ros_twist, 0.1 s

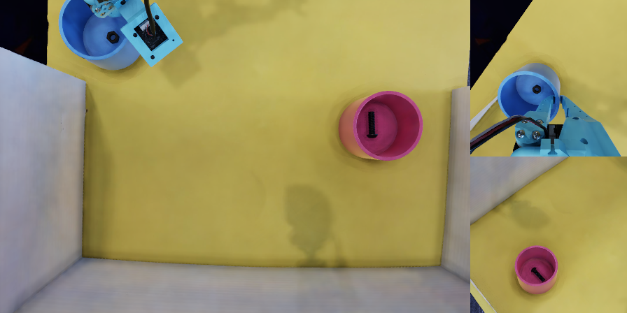R 92 -187 61, 4 -12 -99, -67 73 -12, 6. Camera 233 -41 446, 4 -1 -100, -5 100 -1

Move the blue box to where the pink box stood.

twist: {linear: {x: -0.008, y: -0.044, z: -0.010}, angular: {x: 0.00, y: 0.00, z: -0.12}}
gripper: {position: 0.000}
